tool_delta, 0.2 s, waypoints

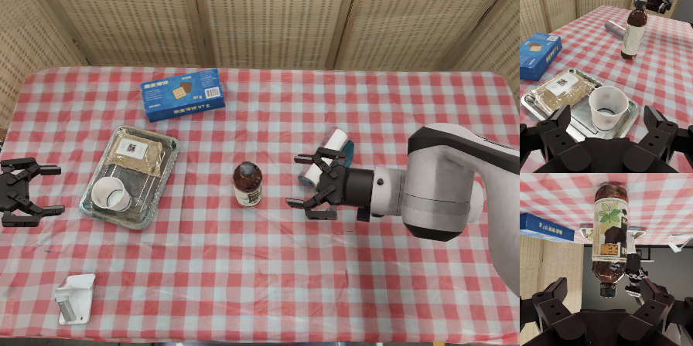R 73 694 246, -94 27 22, -22 3 -98, 85. L -412 711 230, 84 50 23, 32 -11 -94, 85. Camera 860, 0 94 35, 100 -1 0

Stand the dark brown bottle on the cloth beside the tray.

R487508497499500503501 L500500500500500500501
